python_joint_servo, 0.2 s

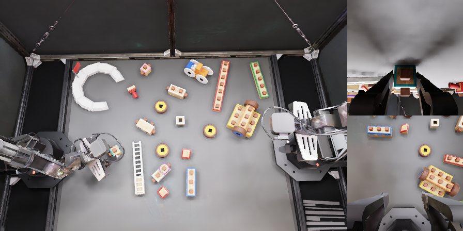R joints 3 -48 39 -3 76 4, 3 -289 234, 1 41 -91, 100 -1 0, 51. L joints -28 -9 74 -90 -38 41, 17 219 21, 36 -61 -71, 86 51 0, 31. Camera -146 0 925, 31 0 -95, -3 -100 -1
right.servo_j([0.061, -0.836, 0.678, -0.059, 1.335, 0.072])
right.gripper.move(0.051)
left.servo_j([-0.490, -0.161, 1.292, -1.571, -0.668, 0.717])
left.gripper.move(0.031)

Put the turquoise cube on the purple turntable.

right.gripper.move(0.052)
left.servo_j([-0.488, -0.242, 1.274, -1.641, -0.665, 0.836])
left.gripper.move(0.000)
